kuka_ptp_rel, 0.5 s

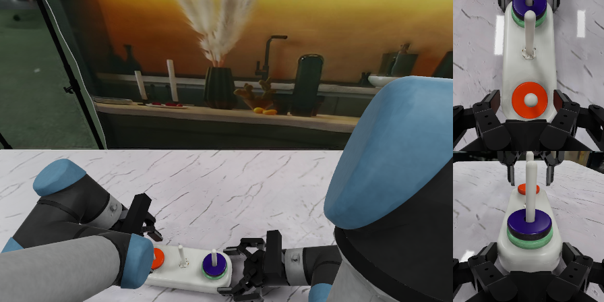R joints -203 -66 148 -143 -29 -123, 374 -1 27, 13 90 -42, 99 -14 1, 83. L joints -192 -81 136 -147 -116 85, 399 165 63, -5 -43 -90, -99 13 0, 70. Camera 79 -9 727, 70 0 -71, 0 -100 0

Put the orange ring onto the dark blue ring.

R: GRIP(43.5)
L: PTP_REL {A1 0.04, A2 0.06, A3 0.11, A4 -0.14, A5 -0.01, A6 0.04}
L: GRIP(69.7)
